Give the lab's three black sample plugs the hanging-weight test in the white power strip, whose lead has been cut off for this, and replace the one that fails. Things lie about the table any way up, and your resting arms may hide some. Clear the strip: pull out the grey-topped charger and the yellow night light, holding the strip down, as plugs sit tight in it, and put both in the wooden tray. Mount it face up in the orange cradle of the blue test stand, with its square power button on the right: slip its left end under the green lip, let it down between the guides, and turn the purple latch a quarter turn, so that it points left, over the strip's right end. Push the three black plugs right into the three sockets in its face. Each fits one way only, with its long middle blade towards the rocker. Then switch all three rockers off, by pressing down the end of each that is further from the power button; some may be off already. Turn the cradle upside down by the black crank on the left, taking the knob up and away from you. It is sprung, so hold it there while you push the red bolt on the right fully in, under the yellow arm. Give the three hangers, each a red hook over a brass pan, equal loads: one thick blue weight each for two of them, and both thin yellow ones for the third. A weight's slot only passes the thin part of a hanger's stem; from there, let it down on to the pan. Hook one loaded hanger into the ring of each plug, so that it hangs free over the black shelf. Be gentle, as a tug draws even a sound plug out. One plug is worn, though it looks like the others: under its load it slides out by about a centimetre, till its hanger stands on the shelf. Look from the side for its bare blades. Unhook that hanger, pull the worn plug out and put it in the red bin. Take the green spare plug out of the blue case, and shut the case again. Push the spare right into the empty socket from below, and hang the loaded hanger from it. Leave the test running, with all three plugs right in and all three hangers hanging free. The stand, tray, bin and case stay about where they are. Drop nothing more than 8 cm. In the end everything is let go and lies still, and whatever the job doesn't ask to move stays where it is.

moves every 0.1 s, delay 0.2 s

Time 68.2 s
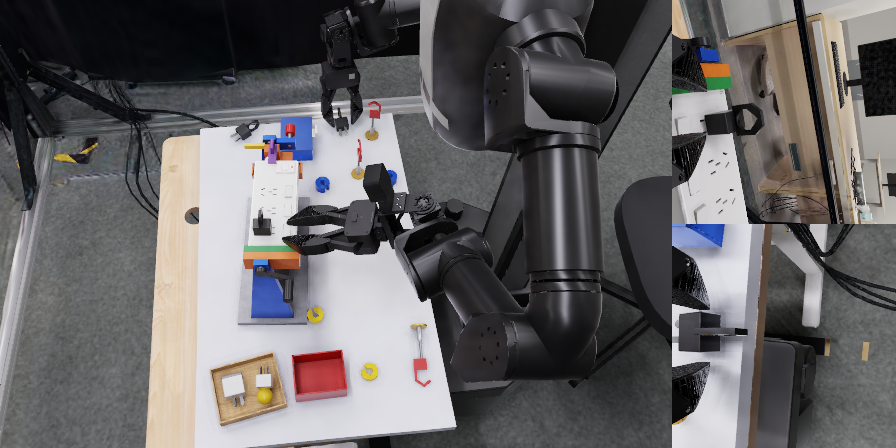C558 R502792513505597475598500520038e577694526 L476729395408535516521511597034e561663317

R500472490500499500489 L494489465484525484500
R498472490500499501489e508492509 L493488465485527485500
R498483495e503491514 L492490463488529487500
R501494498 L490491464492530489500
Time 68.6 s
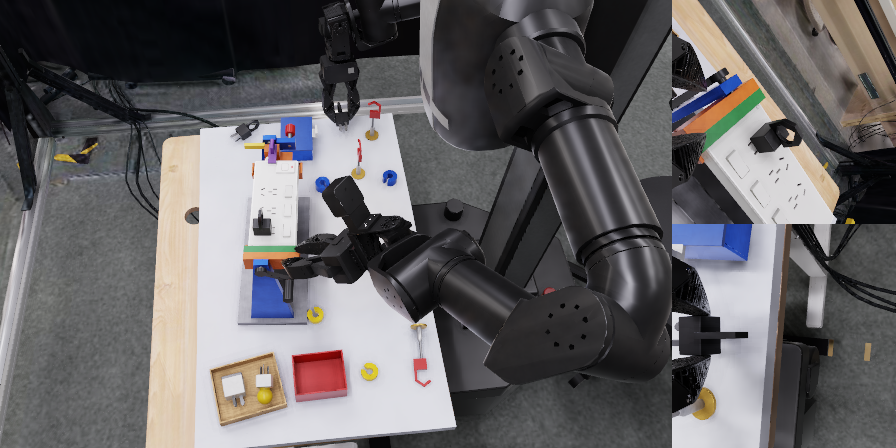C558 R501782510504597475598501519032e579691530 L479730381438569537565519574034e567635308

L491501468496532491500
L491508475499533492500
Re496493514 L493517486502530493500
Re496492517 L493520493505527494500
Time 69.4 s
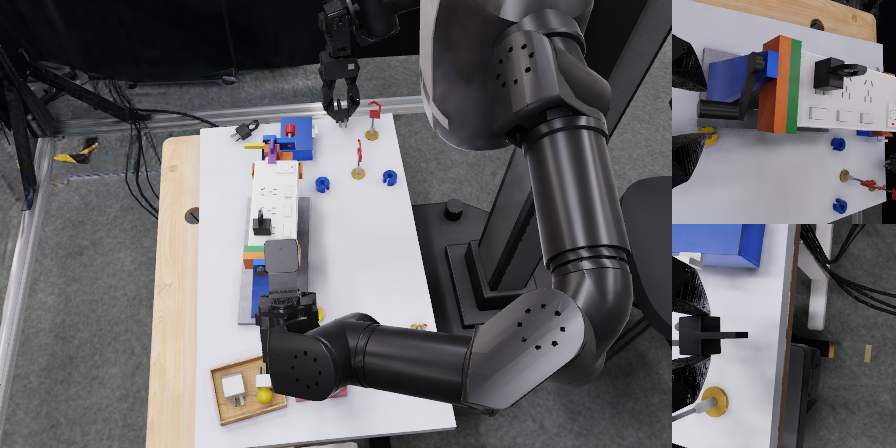C558 R501780510505597476598501521032e579687536 L479736368497577563600500505034e556644310

Re498497506 L498500501
hold
hold
hold
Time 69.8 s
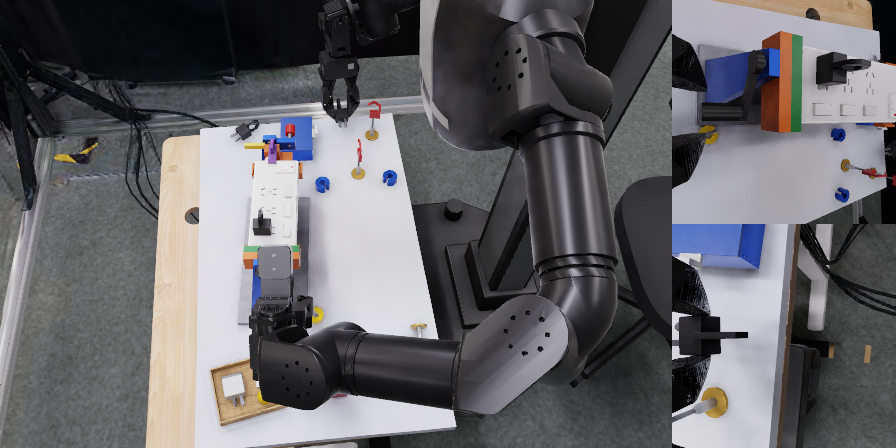C558 R501780510505597476598501521032e579687538 L478738368499576565600500501034e554648311

hold
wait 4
R496488490496491504490
R492475479493481508490
R488464473492474512490
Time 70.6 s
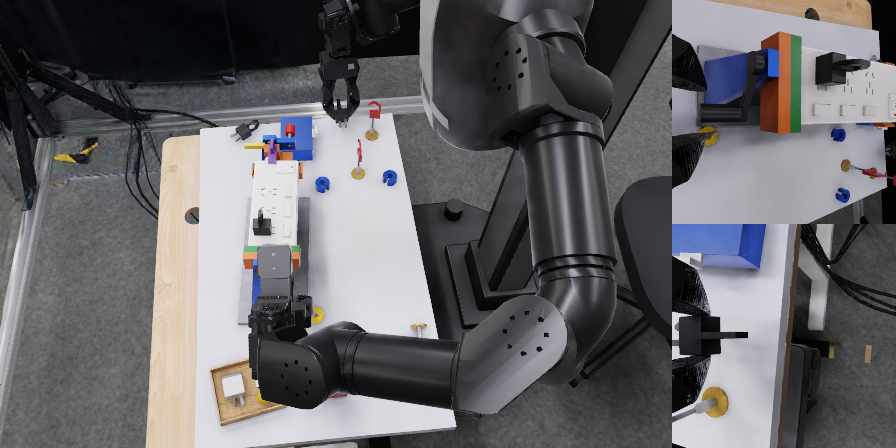C558 R501779508504596473597503525032e578685540 L478738368499576565600500501034e554649311

R487459468491470514490
R486457467490468515490e476481530
R484457467490468516490e469483528
R485457467490468517490
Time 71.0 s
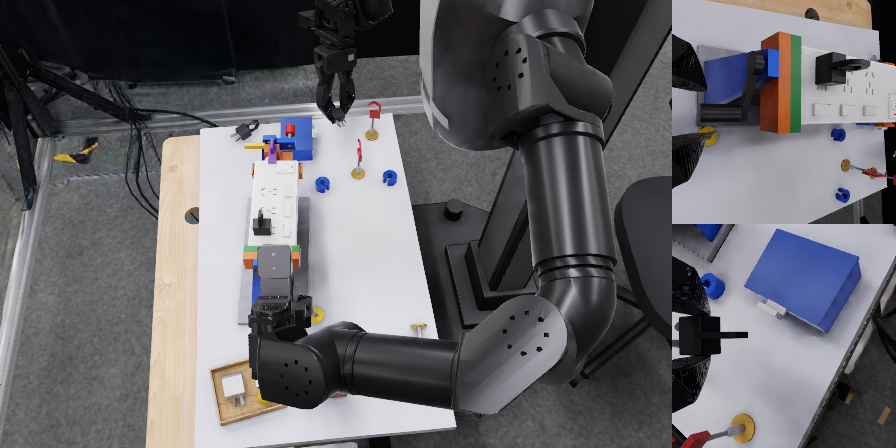C558 R497763494500592460576526560032e572680548 L478738368499576565600500501034e554649311

R485457465490468517490
R483457466491469518490
R482456466490470519490
R482457465490471521490
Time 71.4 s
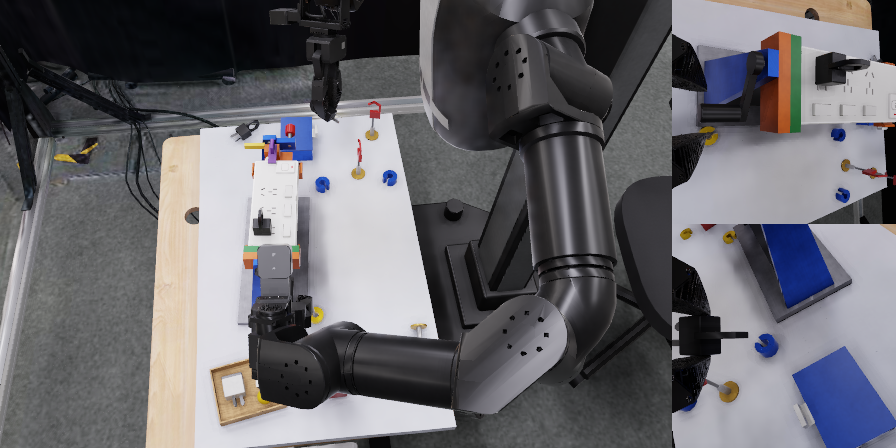C558 R492745479500585447533550580032e559676555 L478738368499576565600500501034e554649311

R481458465491472522490
R480463462491474524490
R479468458490475526490
R479475453490476527490
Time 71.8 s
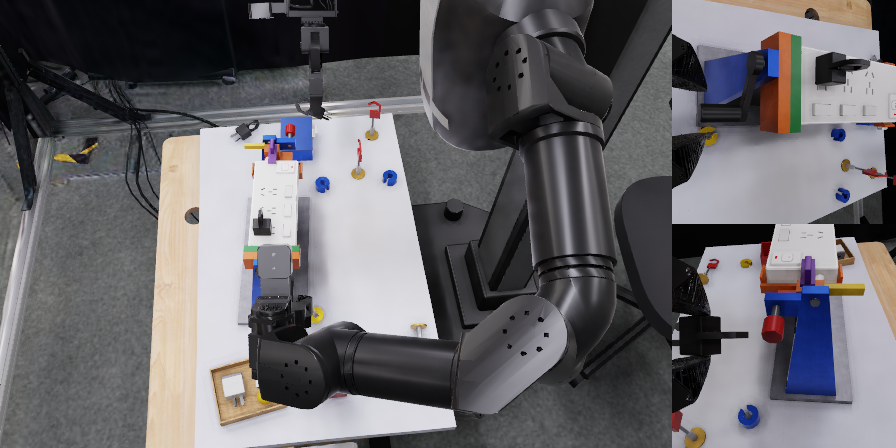C558 R488731467500577437489563577032e546678554 L478738368499576565600500501034e554649311

R477478451490476528490e473528459
R475481448489478529490e480515474
R475485448490477531490
R478490439489475534490
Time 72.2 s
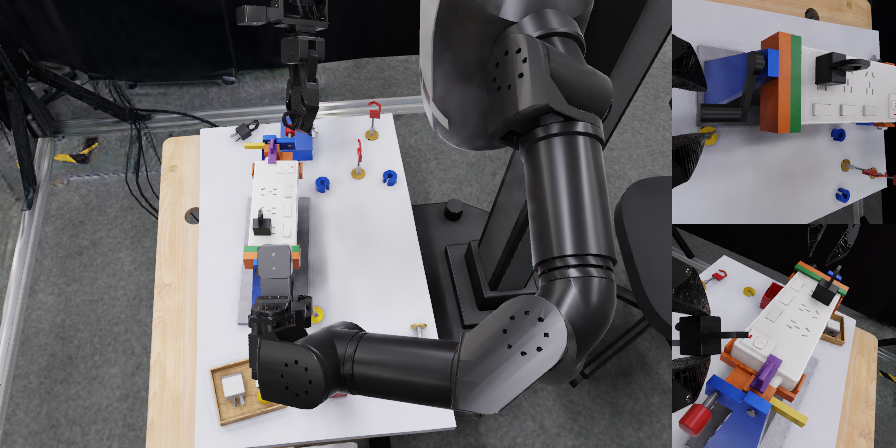C558 R481723449497568426444560557032e536687541 L478738368499576565600500501034e554649311

R480493434489471538490e475486506
R487498433490470538490e472491497
R491502436492471535490
R493512451495479525490
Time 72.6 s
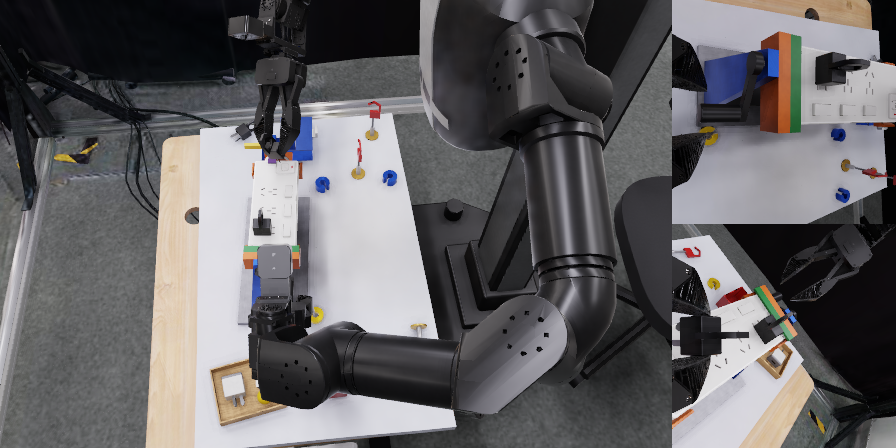C558 R470719428492553416411535530032e530686540 L478738368499576565600500501034e554649311

R488514461495485520490
R493517479497492511490
R497517493500498503490
R498510500
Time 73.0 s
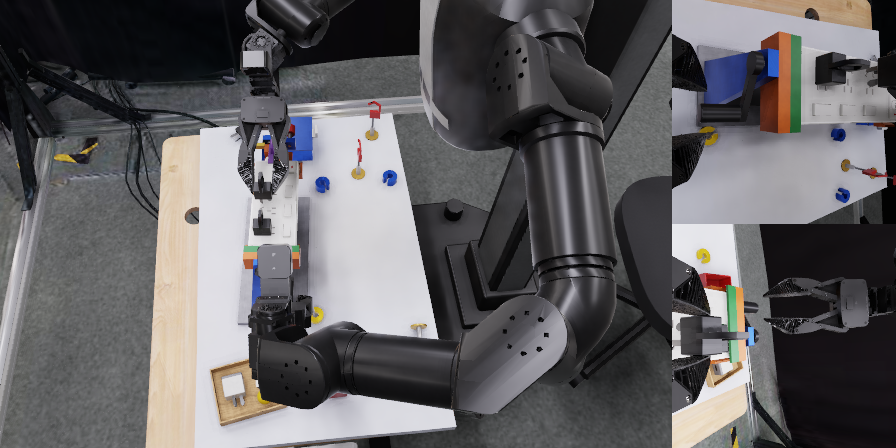C558 R466722410499544410400501501032e522687534 L478738368499576565600500501034e554649311

R499503499
hold
hold
hold
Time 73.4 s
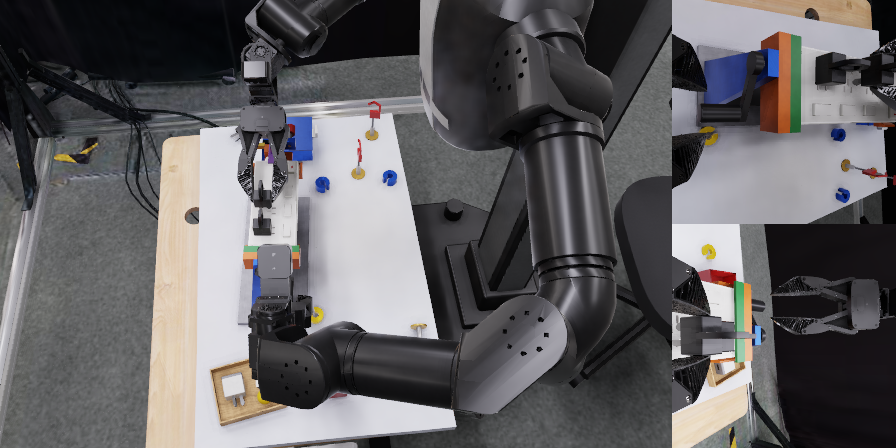C558 R466725409499544410400500500032e521687532 L478738368499576565600500501034e554649311

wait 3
R500501500
R499503500500499500490
R500505500
R499505500
R500503500
R500504500
R501504500
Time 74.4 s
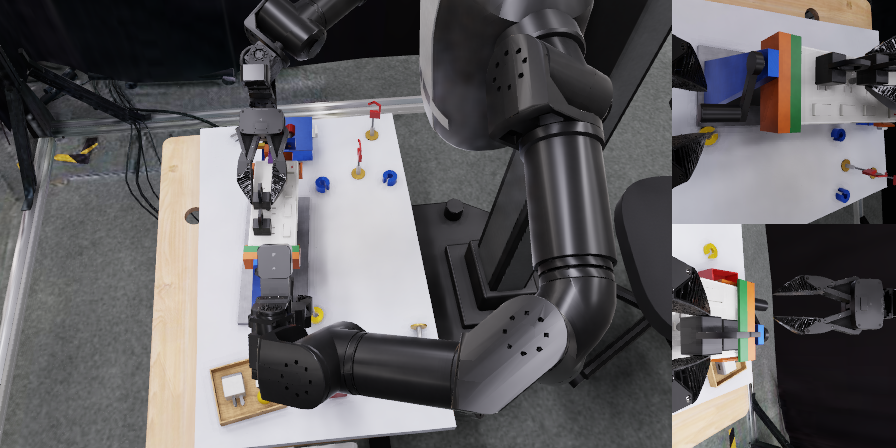C558 R465727409500544410400500500032e521688532 L478738368499576565600500501034e554649311

R501505500
R501504500
R501504500
R502504500
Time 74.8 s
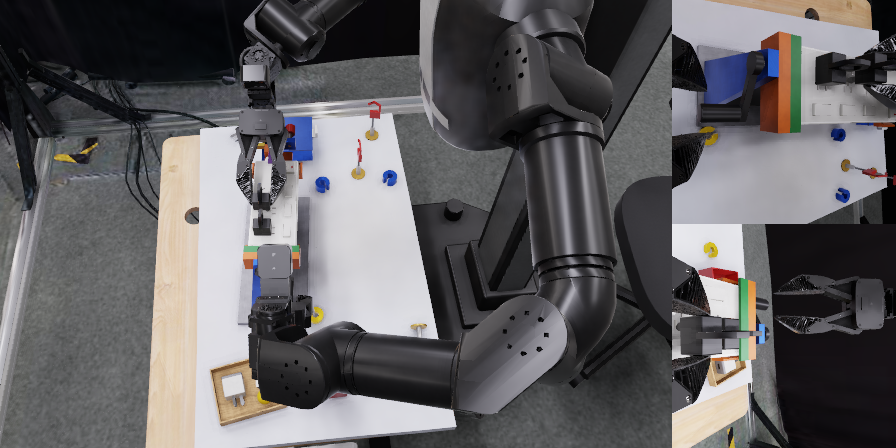C558 R465727409500544410400499499032e521688532 L478738368499576565600500501034e554649311

R502504500
R502504500
R502504500
R502504500
R502504500
R503500501
R504496501
R503496501
R500497501
R499502502
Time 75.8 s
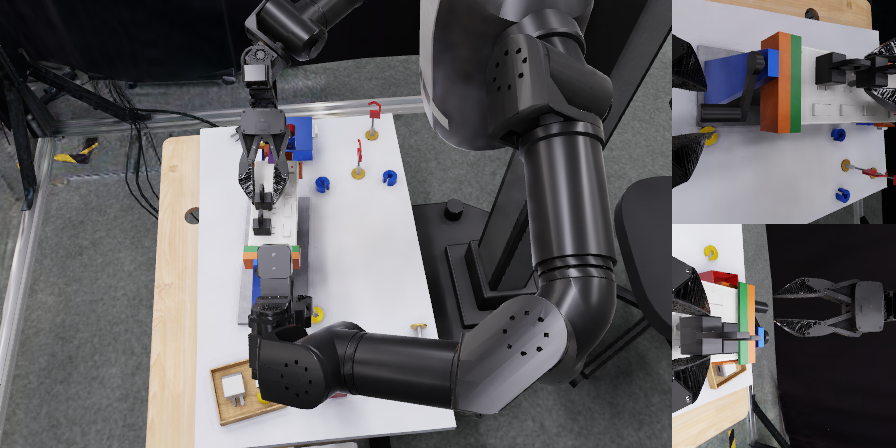C558 R466726409501544410400500499032e521688532 L478738368499576565600500501034e554649311

R499504501
R499507501
R500507501
R501505500
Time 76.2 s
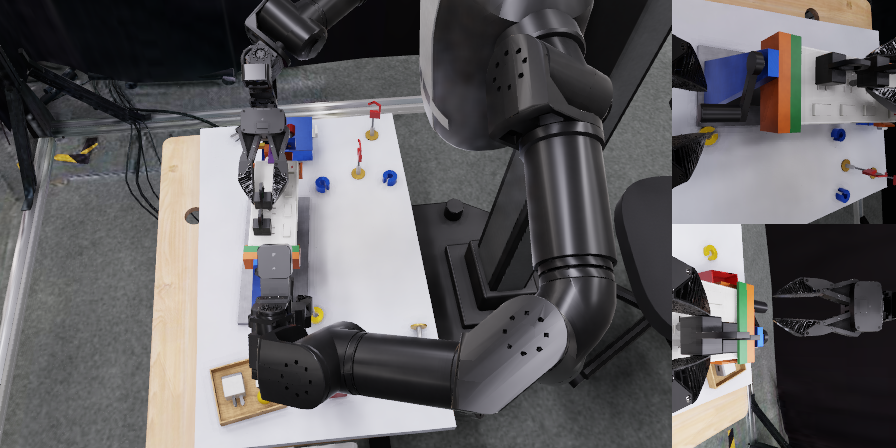C558 R466727409500544410400500499032e521688532 L478738368499576565600500501034e554649311

R501502500
R501502500
R501502500
R501502500
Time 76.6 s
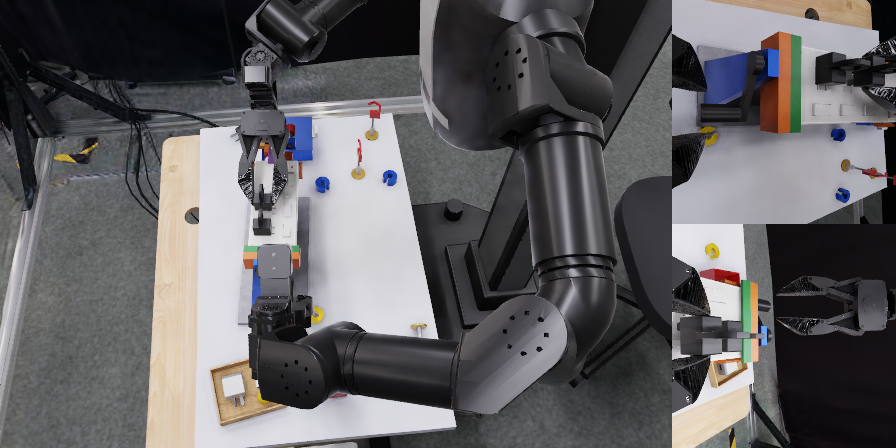C558 R466728409500544410400500500032e522688532 L478738368499576565600500501034e554649311

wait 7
R500503500
R500506500
R500508501
R500509501
R500508500
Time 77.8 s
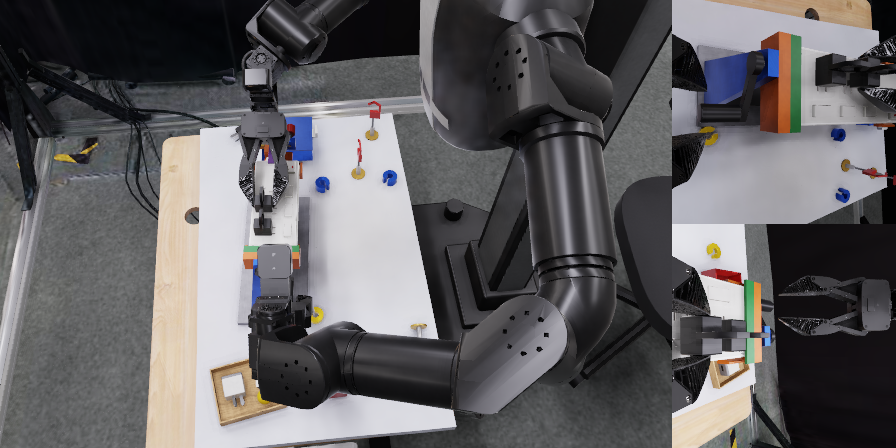C558 R466730409500544410400500500032e522688532 L478738368499576565600500501034e554649311

R500507500
R500506500
R500507500
R500509500
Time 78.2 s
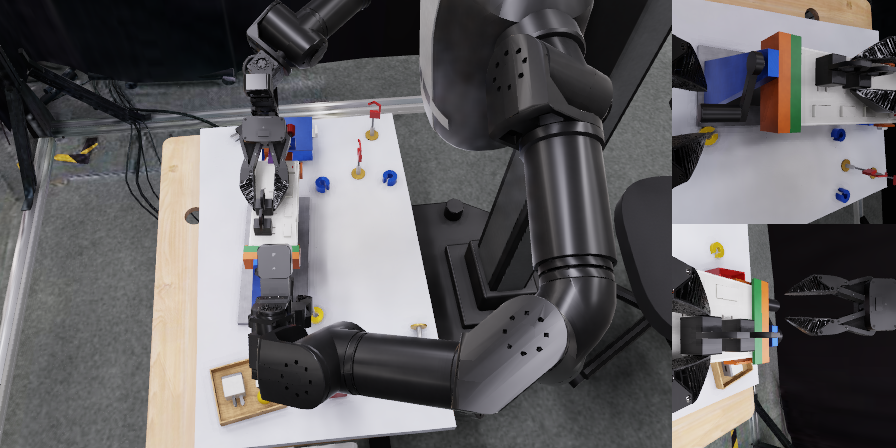C558 R466732409500544410400500499032e522689531 L478738368499576565600500501034e554649311

R500500500500500500490
hold
hold
hold
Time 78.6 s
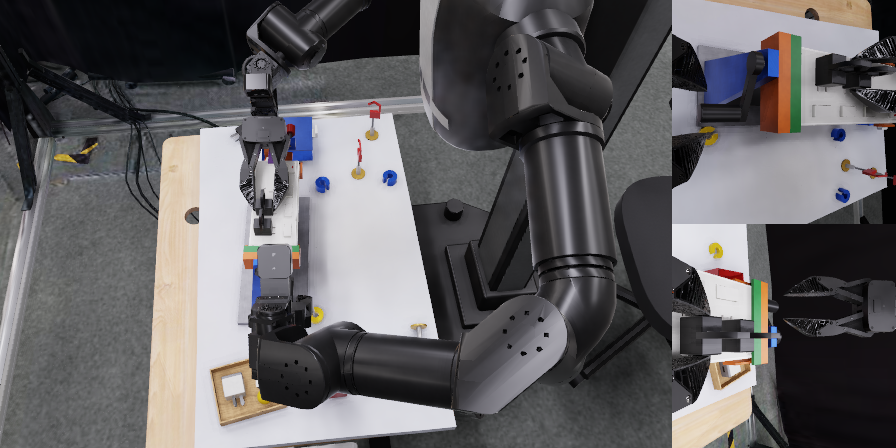C558 R466732409501543410400500499032e522689531 L478738368499576565600500501034e554649311

hold
R500501500500500500514
R500501500500500500512
R499493508500500500514
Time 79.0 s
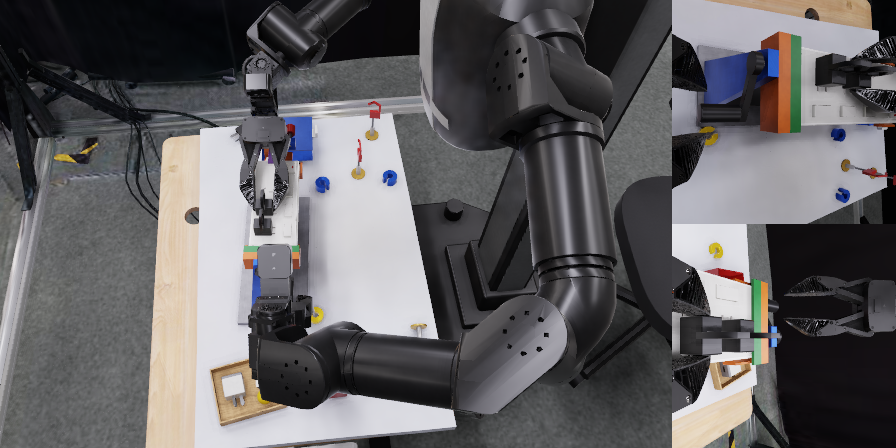C558 R466732409501543410400500499032e522689531 L478738368499576565600500501034e554649311

R498484516501500500508
R495476529503499504508
R494472536504497507505
R490474549509491517500
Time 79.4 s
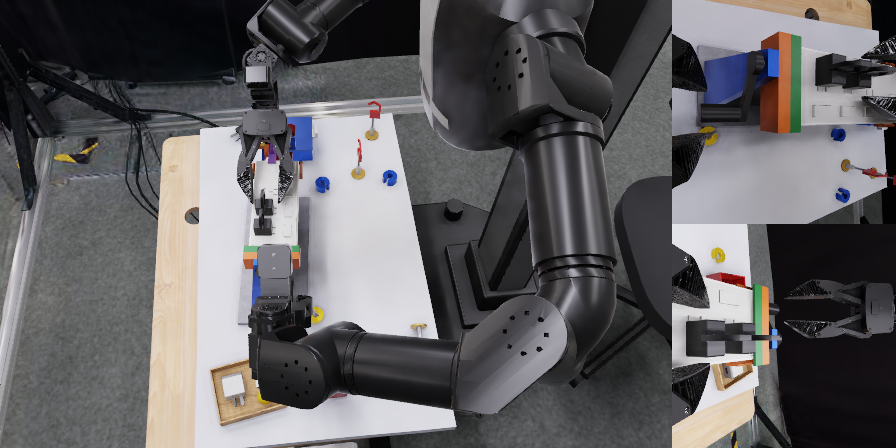C558 R467728415501545411400499498047e523685537 L478738368499576565600500501034e554649311

R488476557513486526500
R485482560514484530500
R487487559514483529500
R486501557515482527500
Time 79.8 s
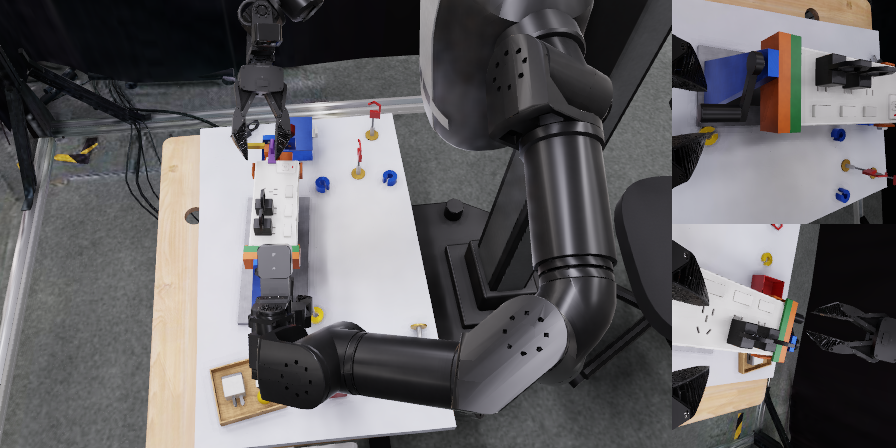C558 R464721433501556417405475482050e522675548 L478738368499576565600500501034e554649311

R485509554516481527500
R484523552516480525500
R485530550516479523500
R484539548517478521500
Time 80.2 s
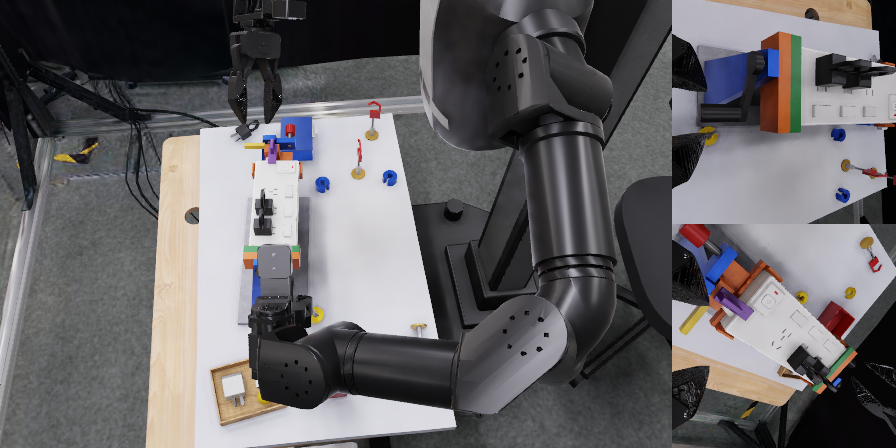C558 R460722454497571430431448450050e523664557 L478738368499576565600500501034e554649311

R483542545516477521500e491505492
R482543543516477520500e489507489
R482543543516476519500
R482541542516475517500
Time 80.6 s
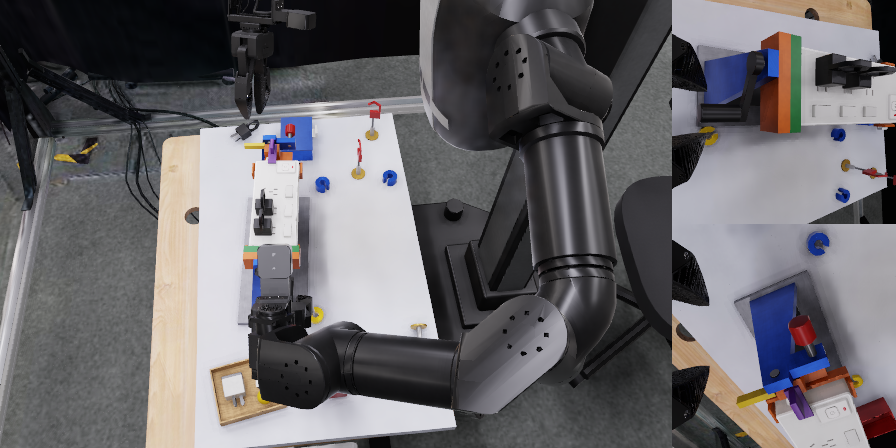C558 R454742475493586450476450417050e519663555 L478738368499576565600500501034e554649311

R483542542517475516500
R483541541517474515500
R485542540517473514500
R487538536516475512500
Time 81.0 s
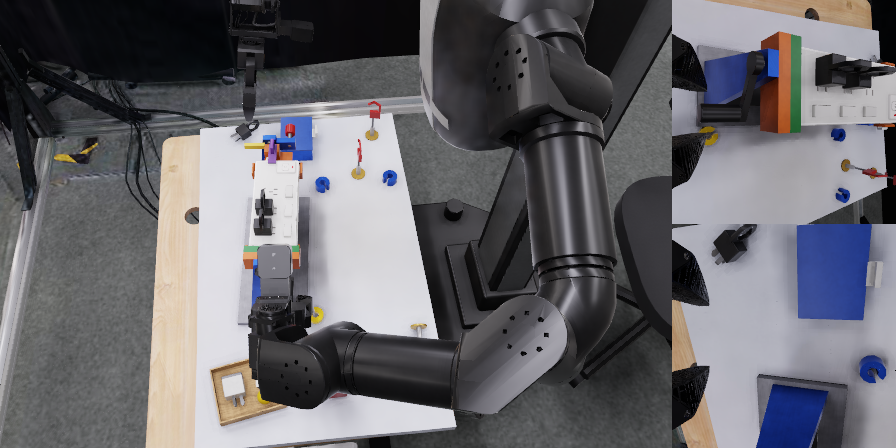C558 R449758491488593466515468407050e515665552 L478738368499576565600500501034e554649311

R490535532515476510500
R491526523511482508500
R494519517509487506500
R496509509505493503500
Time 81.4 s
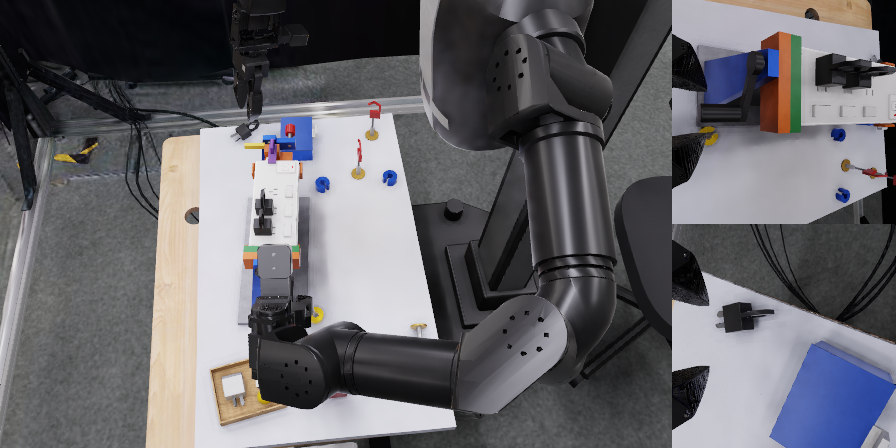C558 R443774506481597482550494414050e512665549 L478738368499576565600500501034e554649311

R498501501
R496497499
R497497500
R497498500
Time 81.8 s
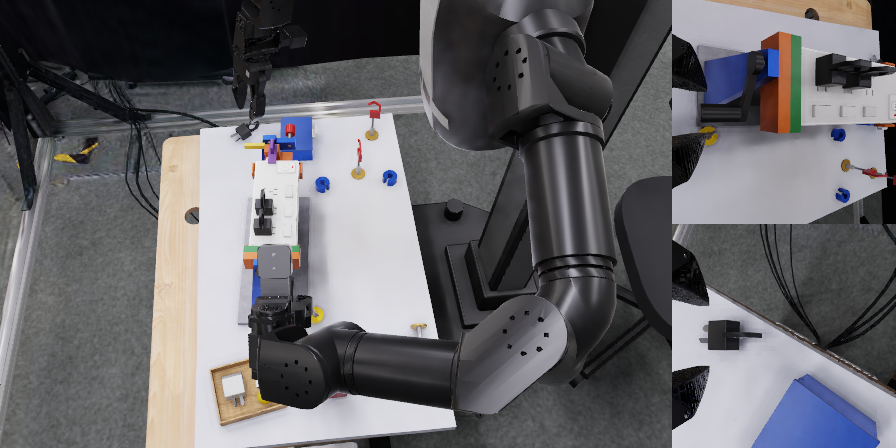C558 R443778509479597486558501418050e512666549 L478738368499576565600500501034e554649311

R497498500
R497498500
R497498500
R497498500
R498498500
R499498500
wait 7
R497511499
R495522498
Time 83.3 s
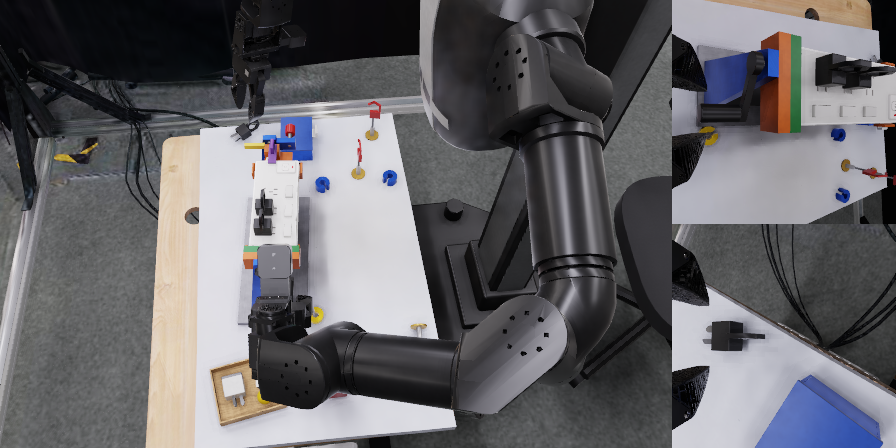C558 R442777509479597486558501418050e512666548 L478738368499576565600500501034e554649311

R497527495
R498526496499501499500
R499525497
R500525498
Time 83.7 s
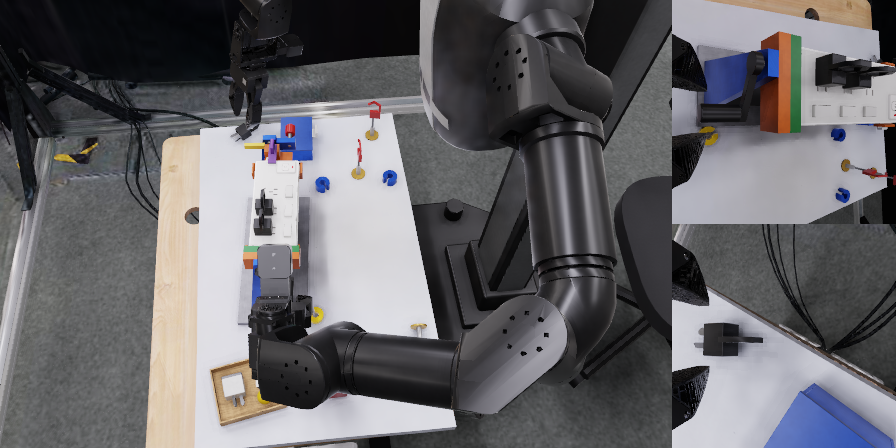C558 R440784508478597486557501418050e510669545 L478738368499576565600500501034e554649311

R502516498501499499469
R503507498501499500469
R502502499500500500476
R502501499500500500489
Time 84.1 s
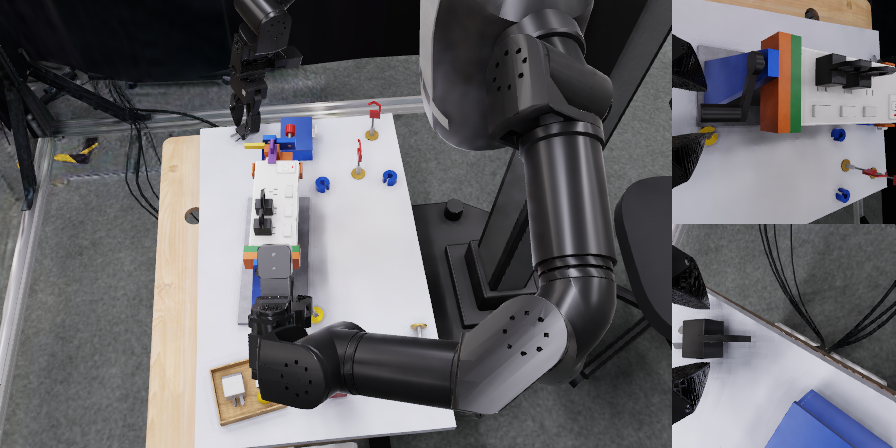C558 R439791508478597486557501418038e509672540 L478738368499576565600500501034e554649311

R502501500500500499489
R502501500500500499489
R501490496
R502479492
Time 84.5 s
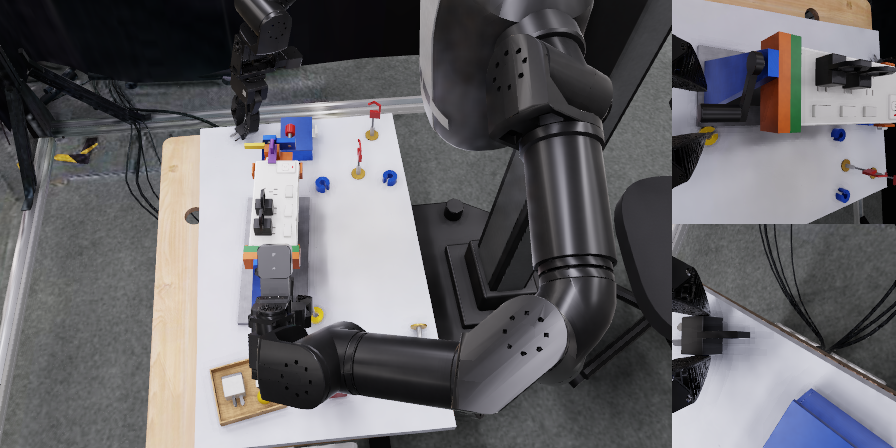C558 R439791508478597486557501418032e509672540 L478738368499576565600500501034e554649311

R498471490
R498470491
R498482493
R498494497
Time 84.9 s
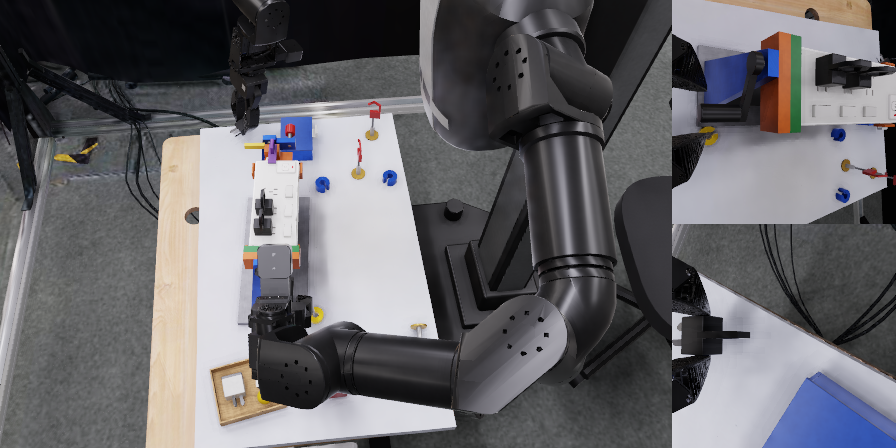C558 R440782505480597486557500418032e509670543 L478738368499576565600500501034e554649311

hold
hold
R501486490494508497490
R500471479489516493490
R495456470484523490490
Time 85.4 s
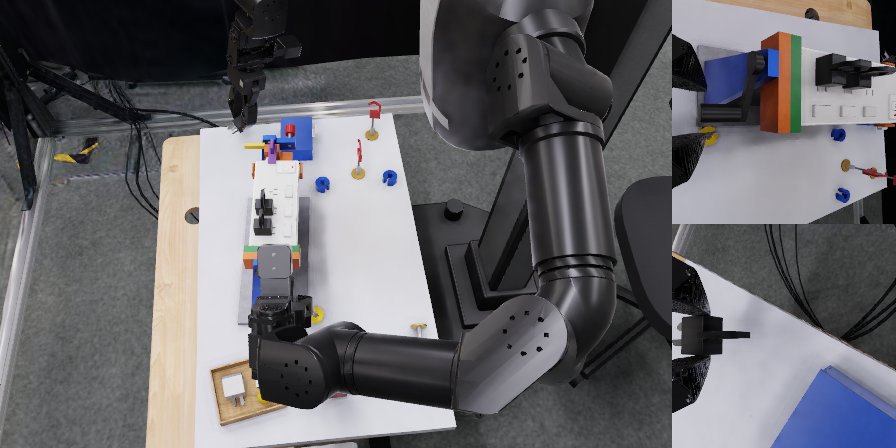C558 R440779503480597485555499417032e509668544 L478738368499576565600500501034e554649311

R493450464482527488490
R493446462481529488490
R495448463481529487490
R497450464482528485490
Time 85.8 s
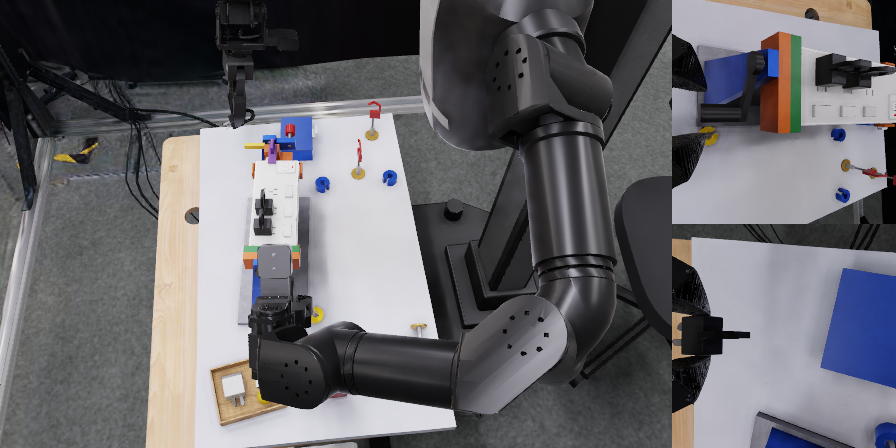C558 R440762491487594469523473407032e508668544 L478738368499576565600500501034e554649311

R497451463482527484490
R499451462482526482490
R502452462483525480490
R507459460484523479490
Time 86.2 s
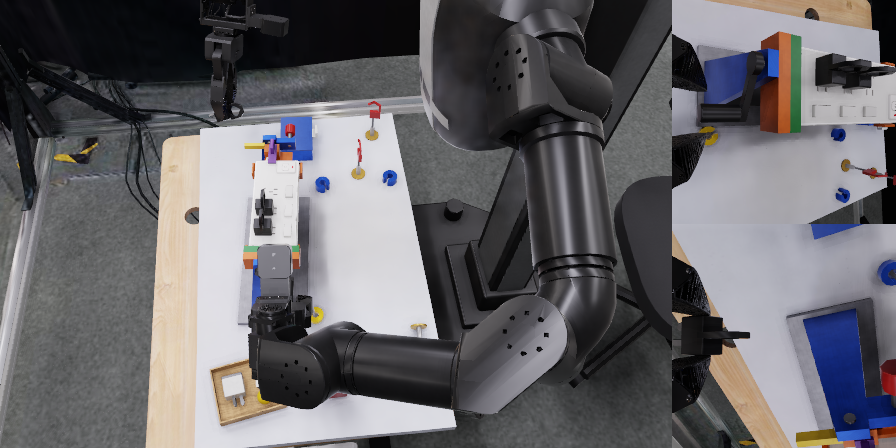C558 R438738473491585448471447420032e511670544 L478738368499576565600500501034e554649311

R514466457484521477490
R522477453484520475490
R527483450485519475490
R534491447485518474490
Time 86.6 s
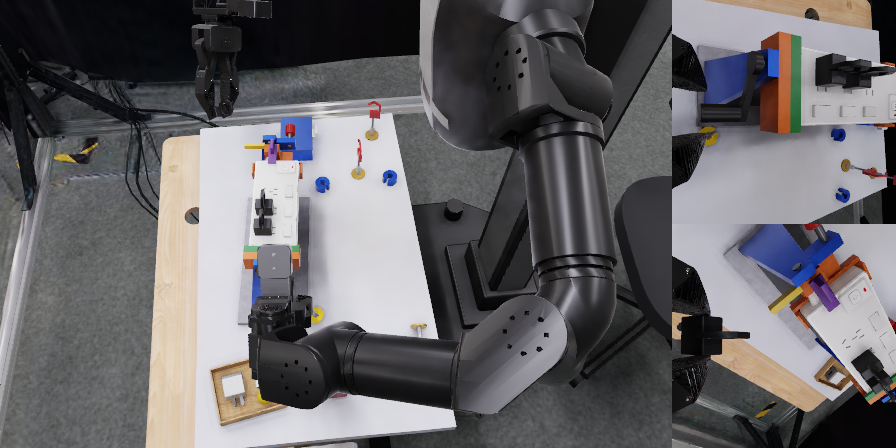C558 R441723457497573431430449450032e516674544 L478738368499576565600500501034e554649311

R537494445485517473490
R540498445485516472490
R539498445485517472490e527532475
R534504454487514476490e528530474
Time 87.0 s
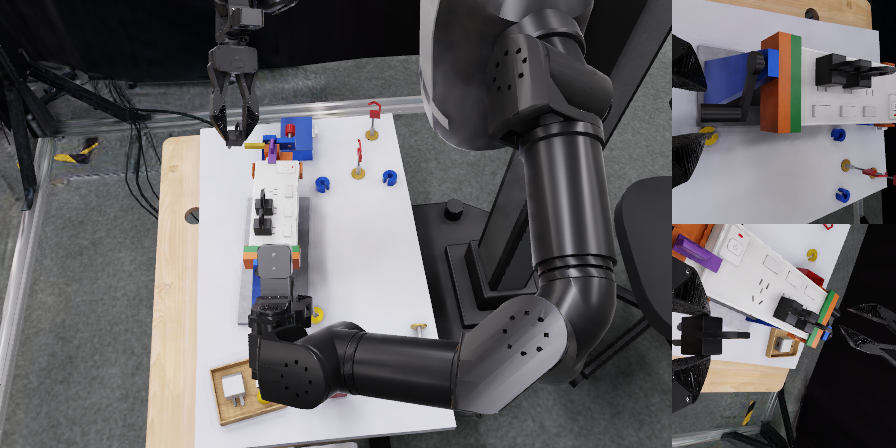C558 R455720436502557418405475480032e523683540 L478738368499576565600500501034e554649311

R529509461489512481490
R514514480494507489490
R508514491497502496490
R501510499
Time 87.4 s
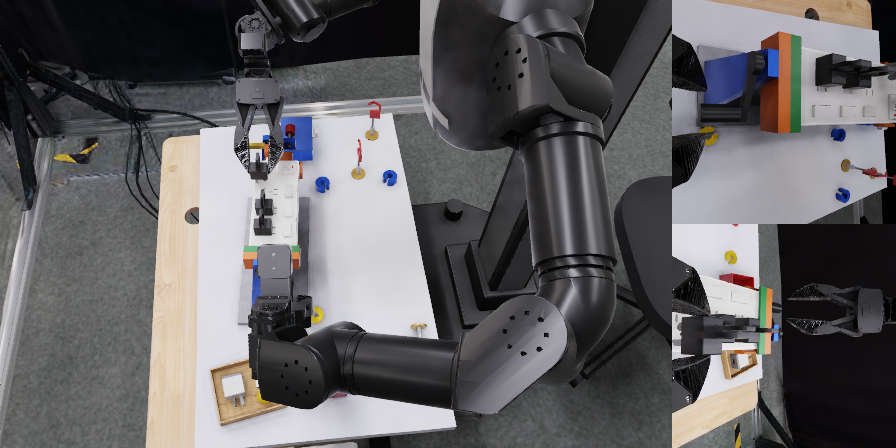C558 R465722422502545411400498497032e531691533 L478738368499576565600500501034e554649311

R501505499
hold
hold
hold
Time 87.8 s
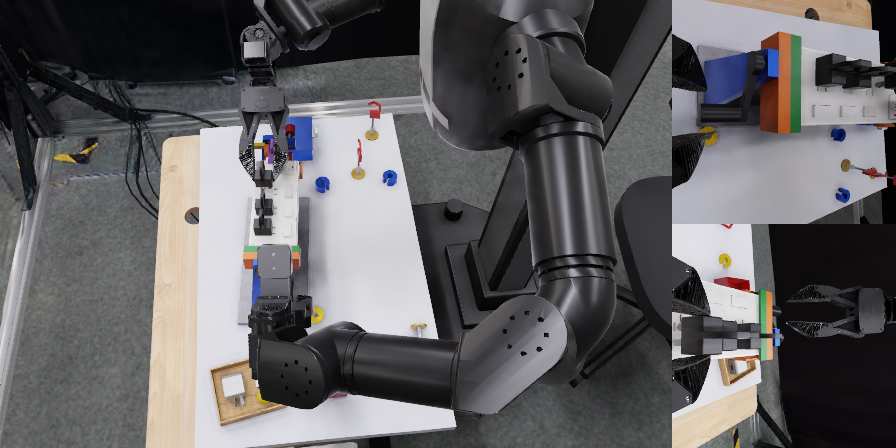C558 R466725421502544410400500498032e533693531 L478738368499576565600500501034e554649311

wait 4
R501501499501499500490
R502502499501498501490
R502501499
R501501500
R500502500
R500504501
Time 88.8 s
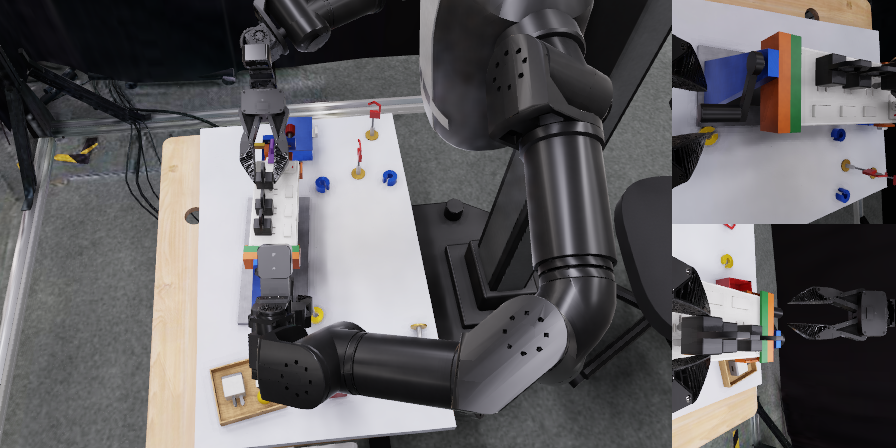C558 R466726420502545411400499497032e532693531 L478738368499576565600500501034e554649311

R500504500
R500504500
R501503500
R501503500
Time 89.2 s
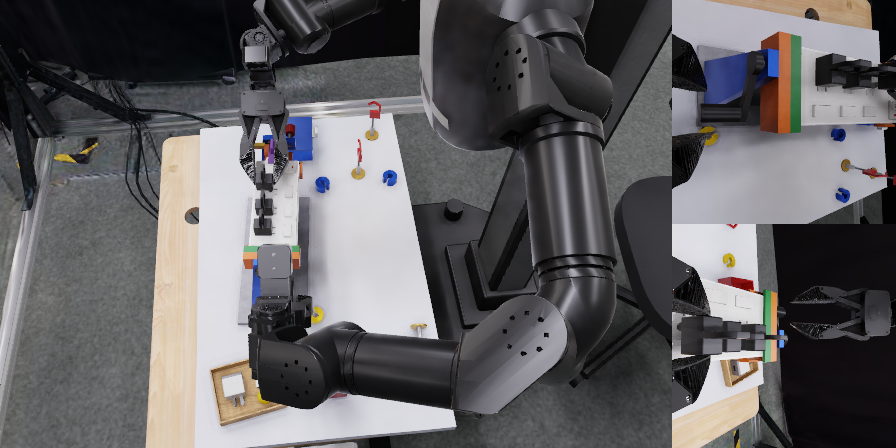C558 R466727420502545411400499497032e532693531 L478738368499576565600500501034e554649311

R501502500
R501502500
hold
hold
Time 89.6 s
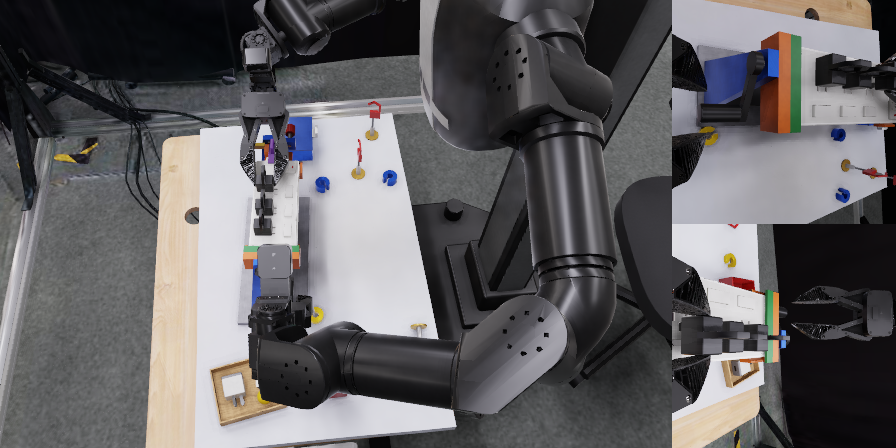C558 R466728420503545411400499497032e532693530 L478738368499576565600500501034e554649311

R501504500
R500507500
R500510500
R500512501
R500500500500500500490
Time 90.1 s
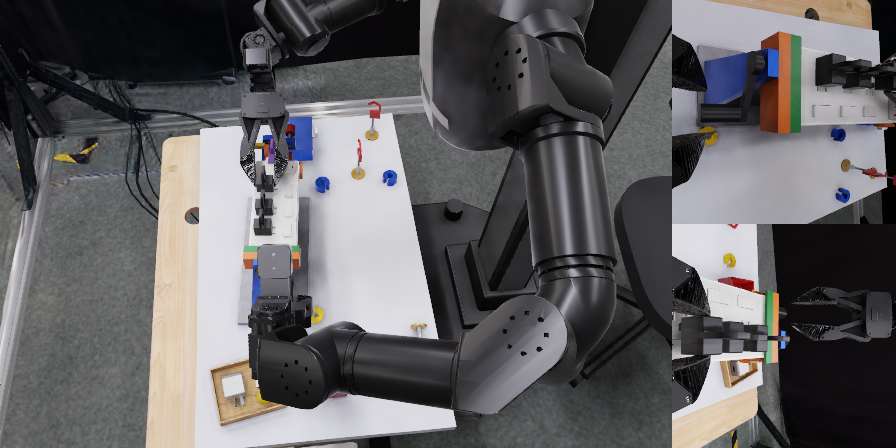C558 R466728420503544410400499496032e533693530 L478738368499576565600500501034e554649311

R500500500
hold
hold
hold
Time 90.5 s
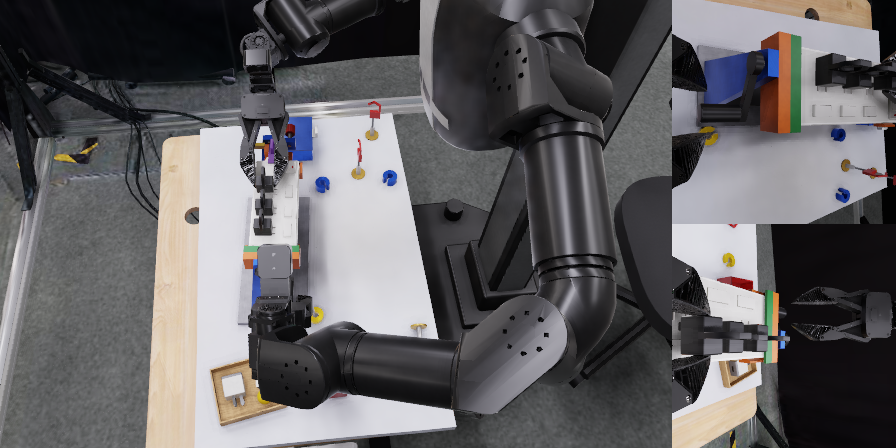C558 R466729420503543410400498496032e533693530 L478738368499576565600500501034e554649311

R500499501
R501496502
R501494503501500499490
R501492503
R501493502
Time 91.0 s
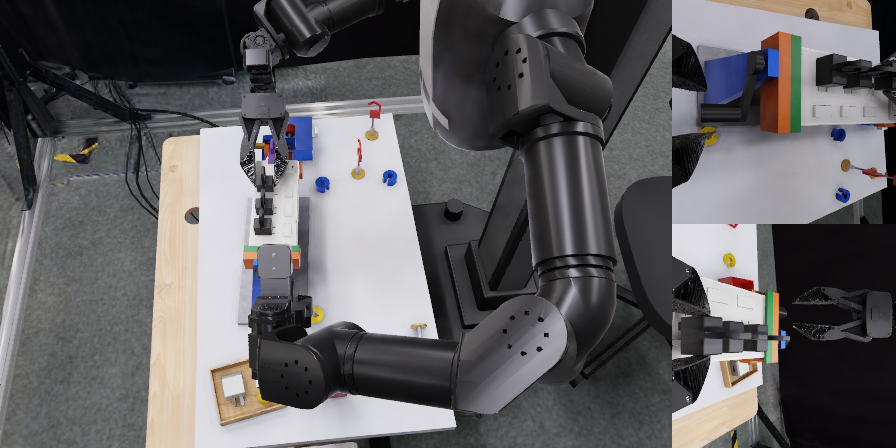C558 R466728420503544410400499496032e533693530 L478738368499576565600500501034e554649311

R499496502
R499500501
R499502501
R499504501
